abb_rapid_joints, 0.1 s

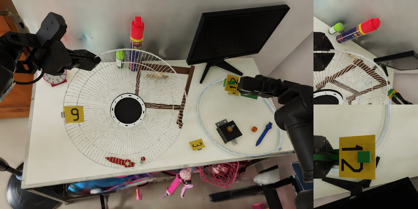R joints -38 -68 31 -71 10 7 59, 595 -567 149, 53 -1 -85, 82 -24 51, 10. L joints -78 37 -52 -91 39 59 -42, 614 37 328, 40 -66 -64, -90 -41 -14, 3. Camera 158 -11 893, 44 -20 -87, -15 -98 14
T_ROB_R: MoveAbsJ [-38.3,-67.9,31.4,-71.4,10.1,6.7,59.1], vmax, fine, tool0;
T_ROB_R: g_MoveTo 10.1;
T_ROB_L: MoveAbsJ [-77.6,36.7,-52.4,-91.0,39.3,58.7,-41.7], vmax, fine, tool0;
T_ROB_L: g_MoveTo 3.2;

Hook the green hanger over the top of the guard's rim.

T_ROB_R: MoveAbsJ [-35.8,-68.9,28.9,-72.8,5.7,8.7,56.0], vmax, fine, tool0;
T_ROB_R: g_MoveTo 0.0;
T_ROB_L: MoveAbsJ [-78.0,34.5,-52.4,-91.4,37.7,56.8,-39.5], vmax, fine, tool0;
T_ROB_L: g_MoveTo 0.0;
